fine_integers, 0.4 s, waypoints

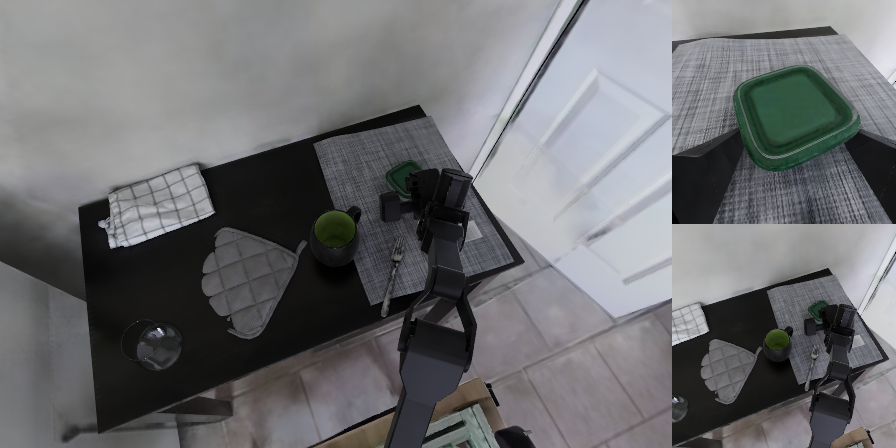R 541 -326 22, 80 -13 -58, -16 -99 0, 86. Camera 150 0 768, 44 -15 -89, -33 -94 0
54146,-32600,2220,27198,-2196,14022,8600

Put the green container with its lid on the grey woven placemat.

53863,-32516,1990,27134,-2206,14013,8600
